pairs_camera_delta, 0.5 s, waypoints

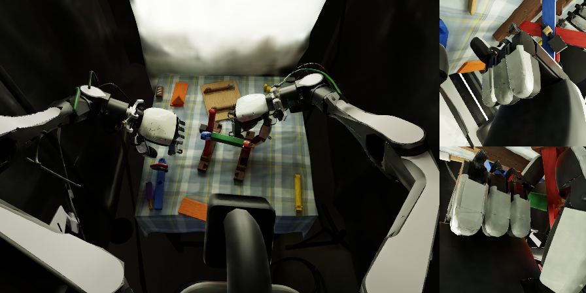R 84 -12 841, -21 97 10, 96 22 -16, 13, tips 45 91 65, 46 52 71, 24 75 6, 38 73 -9, 50 73 -26. L -164 21 809, 5 89 45, 100 -6 2, 29, tips 38 -100 72, 39 -44 74, 23 -73 11, 38 -73 -4, 48 -73 -18. Camera 755, 1 -50 -86

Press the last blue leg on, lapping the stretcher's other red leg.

R: position x=+0 y=+0 z=+0 rotation rx=+0.0 ry=+0.0 rz=+0.0 grip=-13 thumb thumb_x=+0 thumb_y=+0 thumb_z=+0 index index_x=+0 index_y=-1 index_z=+0 | L: position x=-6 y=+8 z=+1 rotation rx=+1.9 ry=+0.2 rz=+3.0 grip=+7 thumb thumb_x=+0 thumb_y=+1 thumb_z=+0 index index_x=+0 index_y=-1 index_z=+0 middle middle_x=+0 middle_y=+0 middle_z=+0
